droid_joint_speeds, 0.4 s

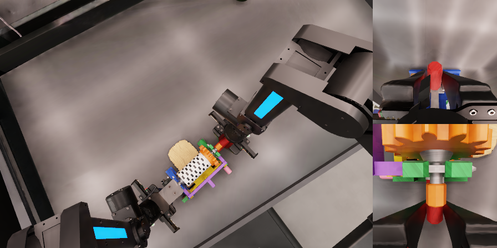R joints 15 160 69 5 -17 99, 303 -114 36, -4 28 -96, 99 12 -1, 23. L joints -11 161 57 24 29 71, 278 108 35, 5 -51 -86, 99 11 -1, 23. Camera 298 22 767, 16 -11 -98, -58 -81 -1

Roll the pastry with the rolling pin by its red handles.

[-0.04, 0.10, 0.47, -0.37, 0.00, -0.04, 1.00, 0.09, 0.02, 0.41, -0.43, 0.01, 0.10, 1.00]
